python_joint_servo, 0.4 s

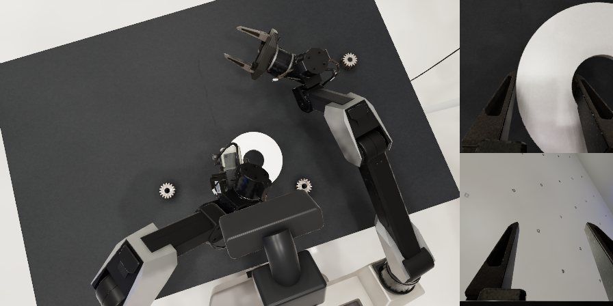R joints 9 132 -106 -70 44 147, 604 -103 216, 56 78 27, -51 58 -63, 63. L joints -66 107 -78 3 52 -26, 346 -15 131, 68 -15 -72, -16 -99 6, 47. Camera 228 36 930, 18 -6 -98, -31 -95 0
right.servo_j([0.155, 2.300, -1.842, -1.227, 0.771, 2.562])
right.gripper.move(0.063)
left.servo_j([-1.156, 1.864, -1.364, 0.044, 0.911, -0.448])
left.gripper.move(0.047)

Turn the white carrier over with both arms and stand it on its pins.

right.servo_j([0.123, 2.289, -1.805, -1.215, 0.789, 2.562])
left.servo_j([-1.149, 1.988, -1.270, -0.171, 0.883, -0.357])
left.gripper.move(0.004)
